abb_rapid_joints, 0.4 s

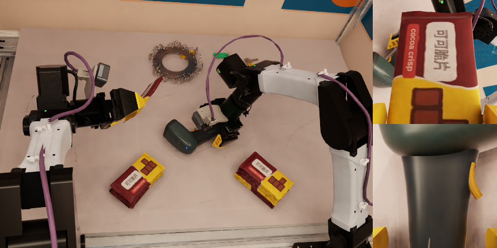R joints 28 123 89 -48 -25 -88, 349 -44 30, -10 43 -90, 90 43 11, 66. L joints 4 72 41 -10 70 -25, 291 172 215, 34 -91 -23, -35 -35 87, 65. Camera -239 205 887, 58 -18 -80, -10 -98 14
T_ROB_R: MoveAbsJ [27.9,123.1,88.6,-47.7,-25.1,-87.6], vmax, fine, tool0;
T_ROB_R: g_MoveTo 65.8;
T_ROB_L: MoveAbsJ [4.4,71.9,41.1,-9.6,69.5,-24.8], vmax, fine, tool0;
T_ROB_L: g_MoveTo 65.3;

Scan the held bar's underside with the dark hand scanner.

T_ROB_R: MoveAbsJ [28.0,123.6,87.4,-45.8,-25.1,-86.8], vmax, fine, tool0;
T_ROB_R: g_MoveTo 59.7;
T_ROB_L: g_MoveTo 23.6;
